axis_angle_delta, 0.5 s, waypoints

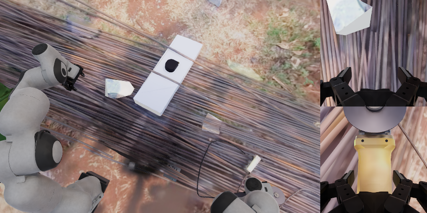R 366 -604 72, -12 -49 -86, -83 -42 36, 71. L 517 612 287, 0 -10 -100, -100 -5 1, 85. Camera 334 6 1292, 24 11 -96, 42 -91 0

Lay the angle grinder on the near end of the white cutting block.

right position: 0.0 -0.1 0.0; rotation: 0.46 0.25 -0.85 0.1; gripper: 7.1
left position: 0.2 0.1 -0.2; rotation: -0.17 0.67 -0.72 0.2; gripper: 8.5
